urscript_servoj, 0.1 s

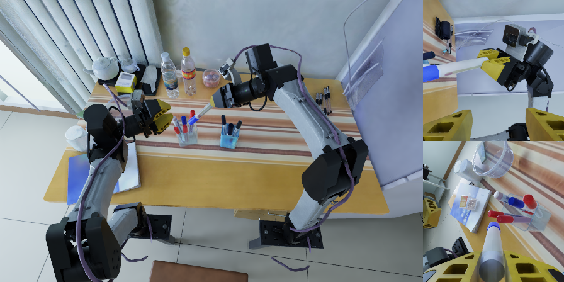R joints 24 103 101 -55 -45 6, 344 21 266, 6 81 -59, 56 -52 -65, 16. L joints 12 60 33 29 73 -91, 282 158 290, 48 -88 1, -1 0 100, 43. Camera -91 18 826, 47 1 -88, 5 -100 1
servoj([0.4184, 1.7992, 1.7560, -0.9518, -0.7912, 0.1053]) # right
rq_move(211) # right
servoj([0.2076, 1.0498, 0.5716, 0.5010, 1.2798, -1.5902]) # left
rq_move(138) # left

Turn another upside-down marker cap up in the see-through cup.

servoj([0.3475, 1.6837, 1.5012, -0.5723, -1.0565, 0.4837]) # right
rq_move(226) # right
servoj([0.2031, 1.0578, 0.5554, 0.5067, 1.2403, -1.5864]) # left
rq_move(137) # left
